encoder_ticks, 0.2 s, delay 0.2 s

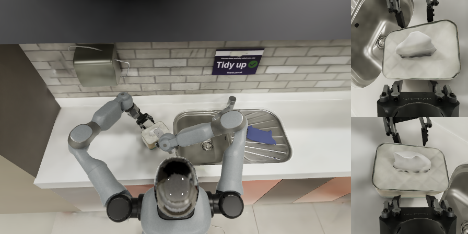R joints -136 -80 92 110 148 -15 57, 463 72 63, 50 14 -86, 54 -82 18, 57. L joints 143 50 -89 -69 -26 -38 59, 572 140 70, -4 -47 -88, -51 77 -39, 57. Camera -193 17 1281, 57 -3 -82, -4 -100 1
506,1137,3093,3298,3729,1874,2695,57,3677,2619,1040,1259,1755,1616,2718,57

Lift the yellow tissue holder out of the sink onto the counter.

478,1171,3128,3328,3707,1879,2738,57,3712,2621,997,1297,1757,1591,2746,57
